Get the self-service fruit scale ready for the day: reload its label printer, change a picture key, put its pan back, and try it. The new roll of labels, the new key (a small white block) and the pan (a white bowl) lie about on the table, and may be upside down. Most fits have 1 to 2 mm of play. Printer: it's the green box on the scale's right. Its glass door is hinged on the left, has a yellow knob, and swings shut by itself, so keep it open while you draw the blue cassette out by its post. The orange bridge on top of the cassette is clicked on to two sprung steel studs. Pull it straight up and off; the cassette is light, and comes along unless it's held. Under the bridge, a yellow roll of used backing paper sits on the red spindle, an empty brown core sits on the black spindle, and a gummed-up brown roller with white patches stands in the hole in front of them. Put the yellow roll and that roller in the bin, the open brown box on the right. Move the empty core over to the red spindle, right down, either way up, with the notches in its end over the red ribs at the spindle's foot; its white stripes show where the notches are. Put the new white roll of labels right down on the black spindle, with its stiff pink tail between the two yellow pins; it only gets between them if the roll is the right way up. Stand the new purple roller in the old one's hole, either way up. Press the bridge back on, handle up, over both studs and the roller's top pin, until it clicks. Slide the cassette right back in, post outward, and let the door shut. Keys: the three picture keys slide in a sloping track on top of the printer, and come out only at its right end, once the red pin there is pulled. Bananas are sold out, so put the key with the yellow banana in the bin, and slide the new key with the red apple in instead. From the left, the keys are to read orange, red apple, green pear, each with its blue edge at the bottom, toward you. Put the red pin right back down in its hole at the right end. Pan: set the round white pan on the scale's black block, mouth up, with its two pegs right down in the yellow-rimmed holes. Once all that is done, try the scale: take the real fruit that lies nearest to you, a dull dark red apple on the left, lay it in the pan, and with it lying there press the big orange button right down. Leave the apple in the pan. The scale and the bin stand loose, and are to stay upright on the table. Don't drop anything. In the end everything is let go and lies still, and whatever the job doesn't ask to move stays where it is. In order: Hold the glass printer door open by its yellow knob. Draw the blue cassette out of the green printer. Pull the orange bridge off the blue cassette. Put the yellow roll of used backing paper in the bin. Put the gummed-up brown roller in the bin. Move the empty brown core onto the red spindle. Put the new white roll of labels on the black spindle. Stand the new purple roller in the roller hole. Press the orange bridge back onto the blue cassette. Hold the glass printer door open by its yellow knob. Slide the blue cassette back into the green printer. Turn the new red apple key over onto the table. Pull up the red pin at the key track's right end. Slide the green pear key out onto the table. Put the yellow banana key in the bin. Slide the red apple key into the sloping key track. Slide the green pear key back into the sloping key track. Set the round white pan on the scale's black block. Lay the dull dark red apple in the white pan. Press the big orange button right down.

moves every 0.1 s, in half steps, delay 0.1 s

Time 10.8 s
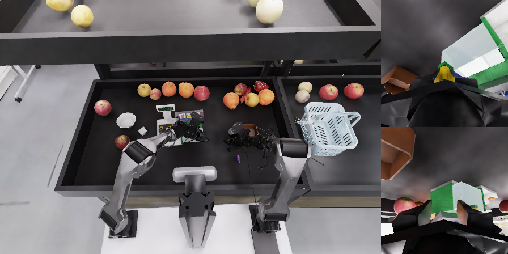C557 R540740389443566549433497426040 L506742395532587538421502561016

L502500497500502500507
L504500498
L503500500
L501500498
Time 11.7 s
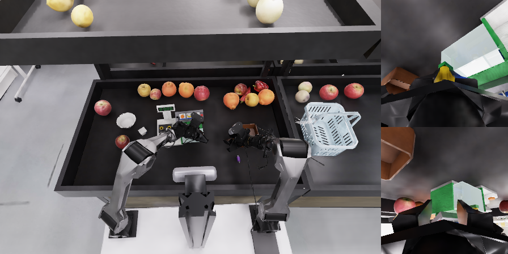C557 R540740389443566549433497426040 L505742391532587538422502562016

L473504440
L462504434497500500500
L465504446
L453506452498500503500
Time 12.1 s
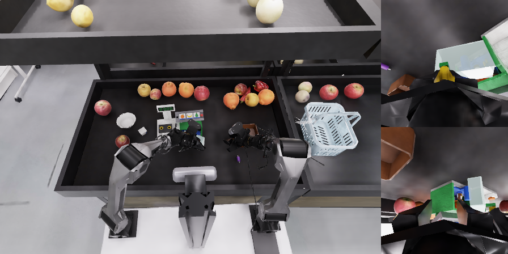C557 R540740389443566549433497426040 L500742382532587537422502563016

L443506452
L449506462
R472506504 L442508471
R442512507 L434508475496500502500
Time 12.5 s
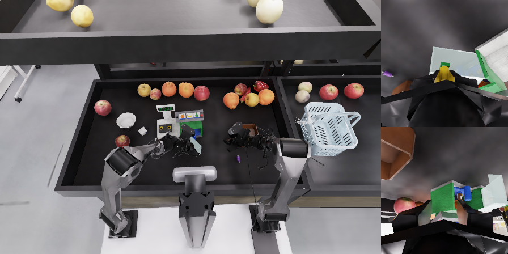C557 R540740389443566550432497426040 L494742376532587537422502563016

R437514508 L436508479
R429518512 L428508489495498504500
R425520516500500500500 L422508497496498505500
R435518516 L427510500496498505500
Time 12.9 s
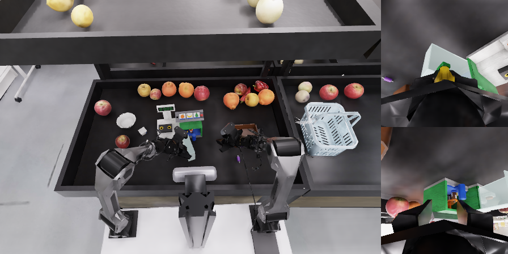C557 R528742390443566550432497426040 L483742373532588536423502564016

R429518514 L424510511
R422518517503498500500 L422510521
R432514517 L429510522495500504500
R435514516 L450508517
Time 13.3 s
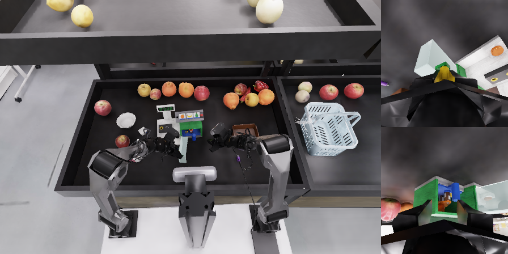C557 R516746391443566549432497426040 L474742375532588535424502565016

R440514517504498501500 L470508510
R444512518 L484508505
R454508515 L488508503
R464506515 L488508503
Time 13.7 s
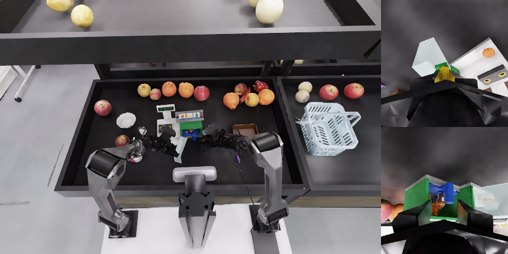C557 R510749393444566550432497427040 L472742376531588535424502564016

R471506516 L488508503
R475506516 L489508502
R476504515 L492506501
R476500515 L496506499
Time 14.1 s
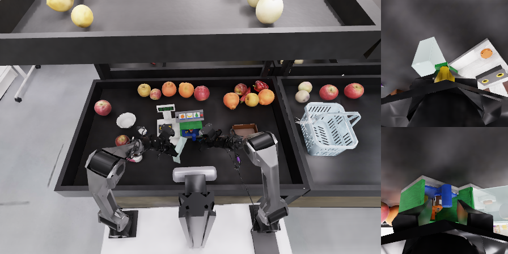C557 R506751395444566550432497427040 L470742376531588535423502564016

R475500514 L498506499
R475498514 L500506497
R479496512 L500506497
R484494508 L500506497
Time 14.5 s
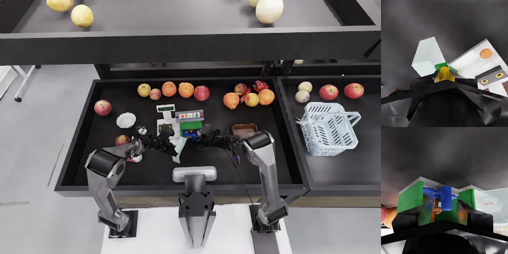C557 R504753396444567550432497427040 L470742377531589535423502564016

R487490508506496502500 L500504497
R488488506506496502500 L500504497
R488486506505496504500 L500504497
R488486506505496504500 L500504497
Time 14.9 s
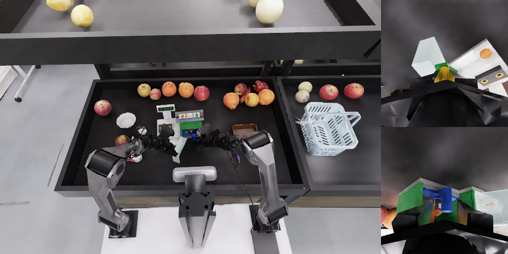C557 R504754397445567550431498427040 L470742377531589535423502564016

R489488504 L500504497
R490490503 L500504497
R493492500 L500504497
R494496498
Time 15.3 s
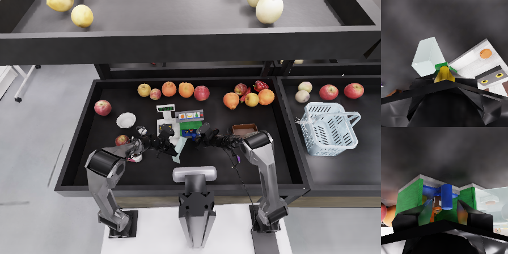C557 R503753397444565551432498427040 L470742377531589535423502564016

R497498500
hold
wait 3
R490510507
R482518514
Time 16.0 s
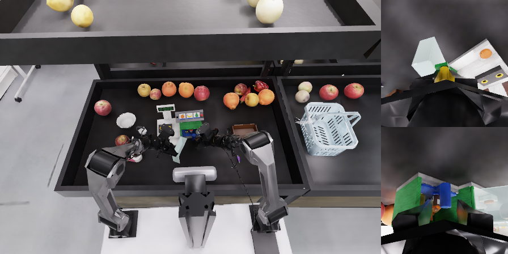C557 R502753398443565551433498426040 L470742377531589535423502564016

R478524516
R486518512
R492514511
R493512512
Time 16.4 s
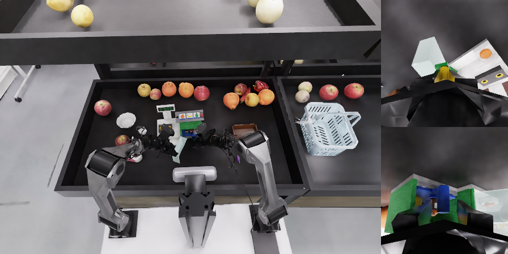C557 R499756399442564550434498425040 L470742377531589535423502564016

R493514512
R492514511
R494514511
R494512511
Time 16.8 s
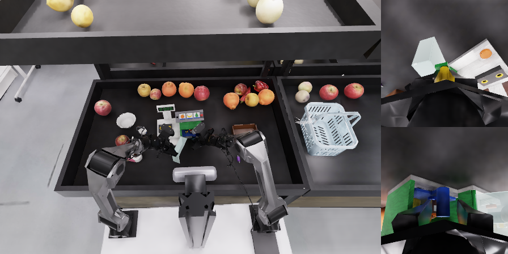C557 R496758401441564550434498425040 L470742377531589535423502564016

R497512510
R502508507
R505504504
R506502502
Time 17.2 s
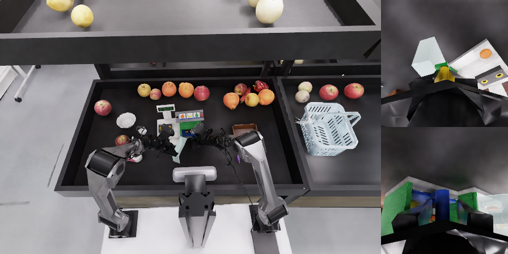C557 R495759402441564550434498425040 L470742377531589535423502564016

R505502504
R506502502
R505500504
R503500502
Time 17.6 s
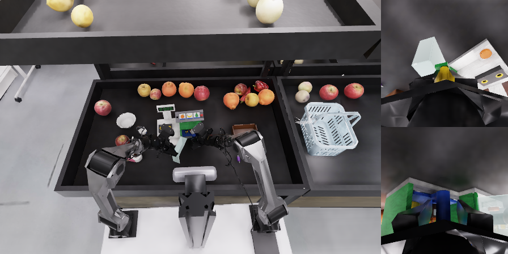C557 R496759402443565550433498426040 L470742377531589535423502564016

hold
hold
hold
R500498500501498498460
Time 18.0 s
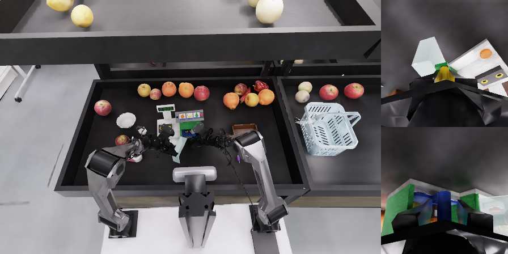C557 R496760402443565550433498426040 L470742377531589535423502564016

R500498500501498498460
R500498500501500498475
R500498500500500500479
R500498500500500500479
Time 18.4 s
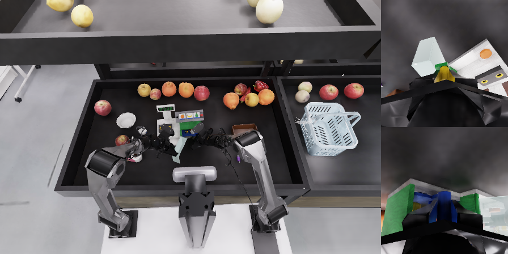C557 R496760402443565550433498426021 L470742377531589535423502564016

R500498500500500500479
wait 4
R503500480
R506500459
R508502433
R508502419
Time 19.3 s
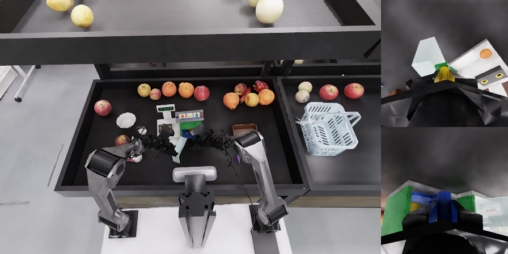C557 R497760397444566550433499426021 L470742377531589535423502564016

R509502412
R510500410
R507500438
R507500438
